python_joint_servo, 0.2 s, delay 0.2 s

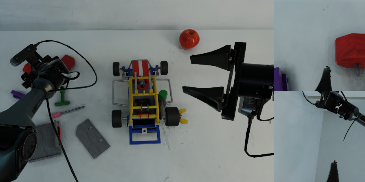R joints 3 84 -76 73 64 82, 342 -85 346, 35 88 -31, -93 32 -16, 60. L joints -6 138 -108 62 49 -99, 579 376 52, 49 62 -62, 79 -61 2, 65. Camera 97 23 684, 53 0 -85, -1 -100 0
right.servo_j([0.051, 1.467, -1.322, 1.273, 1.123, 1.433])
right.gripper.move(0.060)
left.servo_j([-0.105, 2.411, -1.879, 1.083, 0.863, -1.720])
left.gripper.move(0.065)

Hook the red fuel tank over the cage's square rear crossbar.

right.servo_j([0.049, 1.471, -1.324, 1.294, 1.112, 1.431])
right.gripper.move(0.059)
left.servo_j([-0.113, 2.419, -1.888, 1.100, 0.872, -1.717])
